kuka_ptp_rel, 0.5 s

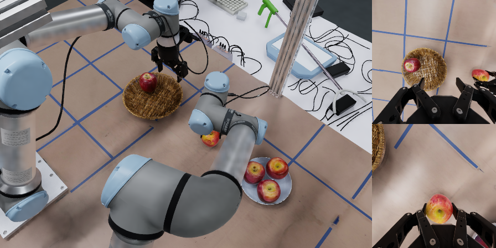R joints 112 -47 75 -120 -90 -19, 629 32 43, 0 0 -100, 66 -75 0, 68. L joints -88 -113 -84 -72 90 -6, 647 267 184, 0 0 -100, 15 -99 0, 88. Camera 96 -366 1087, 40 40 -83, 71 -71 0

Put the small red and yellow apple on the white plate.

R: PTP_REL {A1 -2.93, A2 -7.59, A3 -1.49, A4 9.11, A5 0.05, A6 -2.92}
R: GRIP(27.3)
